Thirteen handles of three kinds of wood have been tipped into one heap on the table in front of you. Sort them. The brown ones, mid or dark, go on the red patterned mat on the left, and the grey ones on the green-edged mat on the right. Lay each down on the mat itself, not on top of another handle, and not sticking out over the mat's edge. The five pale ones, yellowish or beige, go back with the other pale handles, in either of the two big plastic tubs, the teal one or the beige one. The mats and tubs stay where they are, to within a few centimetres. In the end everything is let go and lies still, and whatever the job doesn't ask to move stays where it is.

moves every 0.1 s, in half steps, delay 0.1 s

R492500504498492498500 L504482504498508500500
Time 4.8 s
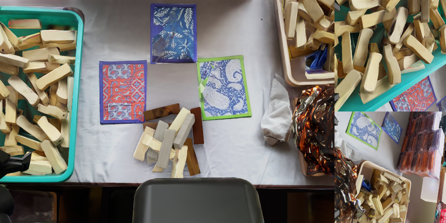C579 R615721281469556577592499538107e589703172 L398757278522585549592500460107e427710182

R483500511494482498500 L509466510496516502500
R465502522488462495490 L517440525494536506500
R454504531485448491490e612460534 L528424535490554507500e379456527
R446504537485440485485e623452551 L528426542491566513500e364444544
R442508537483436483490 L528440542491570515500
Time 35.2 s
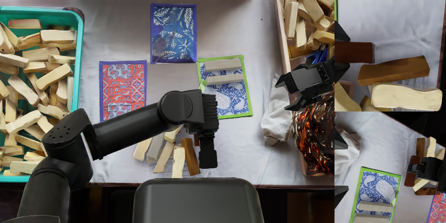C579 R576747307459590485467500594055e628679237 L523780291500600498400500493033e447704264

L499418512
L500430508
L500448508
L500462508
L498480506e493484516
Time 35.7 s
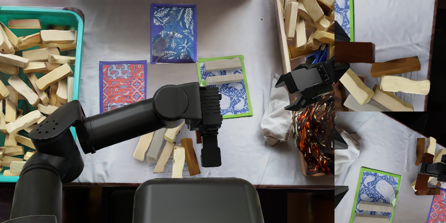C579 R576747307459590485467500594055e628679237 L523766292500600499400500494033e443701267

L500490506e495486514
L496496508
L498496504
L498498504
L500498504
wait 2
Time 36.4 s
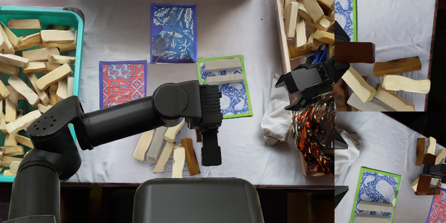C579 R576747307459590485467500594055e628679237 L523765293501600499400501493033e442700268

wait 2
L487500511500490500490
L473502522500480500490
L444506545500458500490
L423510560500442500490
L404514571500432500490e441500481
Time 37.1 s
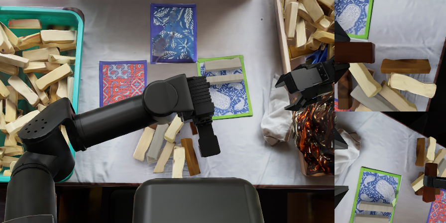C579 R576747307459590485467500594055e628679237 L511766303501600500408501460033e435700266

L400516574500428500490e447500483
L396514580500426500490
L400514578500426500490
L398516578500424500490
L398516578502426500490
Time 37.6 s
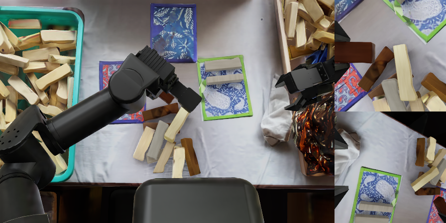C579 R576747307459590485467500594055e628679237 L486768324501600502453502412033e428701263

L398516578500426500490
L400518576500426500490
L429540558500444500490
L450562541500460500490
L479568517498480500490
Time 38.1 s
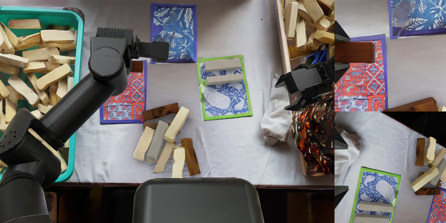C579 R576747307459590485467500594055e628679237 L467777339499600504499504400033e431701264

L494566504498492500490
L504548498
L502534496
L502526498
L502526496
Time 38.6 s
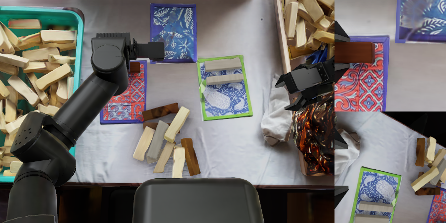C579 R576747307459590485467500594055e628679237 L466788340499600503502503400033e437702265

L504514498500500498514
L502506498500500498510
L502502498500500500508
L502502496
L502502496
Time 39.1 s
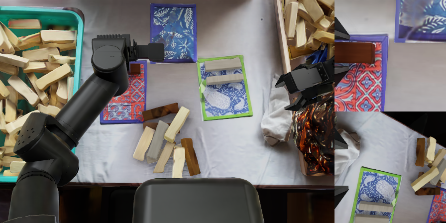C579 R576747307459590485467500594055e628679237 L466790340499600504503504400041e439703265

L502502496
L502502498
hold
hold
hold
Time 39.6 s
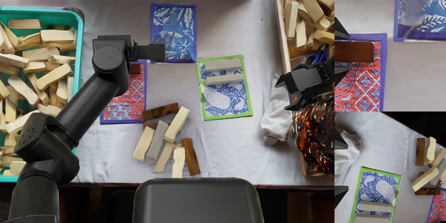C579 R576747307459590485467500594055e628679237 L466790340499600503503503400041e438703264

hold
L500482498
L500462498
L508426494500512500500
L513400483500524500500
L534424466502556500507
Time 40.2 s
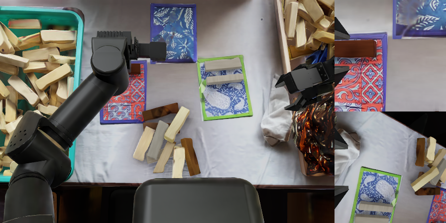C579 R576747307459590485467500594055e628679237 L469777337500600501494501400041e432702264

L549460449502582500507
L554486435500590502505
L555490437500590500500
L557490439500590500506
L555490443502588502506
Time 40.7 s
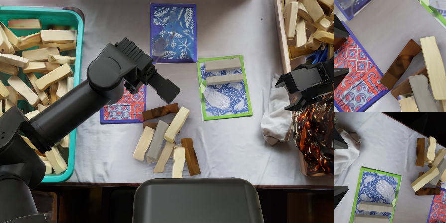C579 R576747307459590485467500594055e628679237 L483772321501600501425501434049e423698264

L559490443502590502500
L559490443502590500500
L563488442502590500506e536488528
L561490445502590502506e548490529
L565504444502586500500
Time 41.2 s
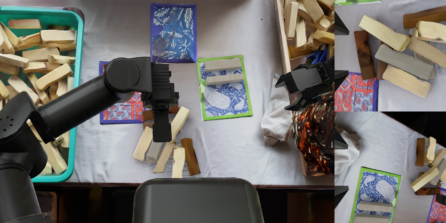C579 R576747307459590485467500594055e628679237 L498770304501600500401501512057e428694270

L561514449502582500500
L538526466500552502500
L521534485500526502500
L506524496500510500500
L502506498
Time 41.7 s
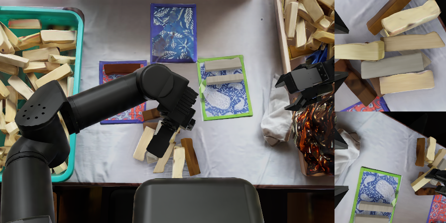C579 R576747307459590485467500594055e628679237 L507776296501600501414500551058e439693274

hold
hold
L502514504502500500500
L504530504504500498500
L504536498
L502536494
